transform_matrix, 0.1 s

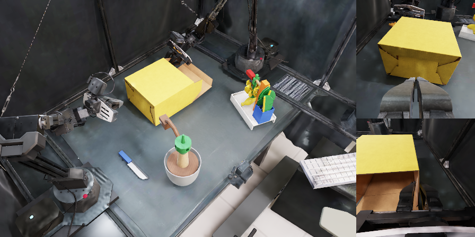R 237 -140 75, 15 89 -42, 99 -15 4, 3. L 148 169 142, 8 -89 -44, -99 -11 3, 0. Camera -510 512 918, 45 -44 -78, -71 -71 0
right matrix: 0.030 0.988 0.154 0.237 0.422 -0.153 0.894 -0.140 0.906 0.038 -0.421 0.075; gripper: 0.003
left matrix: 0.075 -0.994 0.081 0.148 -0.434 -0.106 -0.895 0.169 0.898 0.032 -0.439 0.142; gripper: 0.000

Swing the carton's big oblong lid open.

right matrix: 0.058 0.977 0.205 0.226 0.440 -0.209 0.873 -0.135 0.896 0.040 -0.442 0.082; gripper: 0.000
left matrix: 0.042 -0.995 0.087 0.151 -0.431 -0.097 -0.897 0.170 0.902 0.000 -0.433 0.176
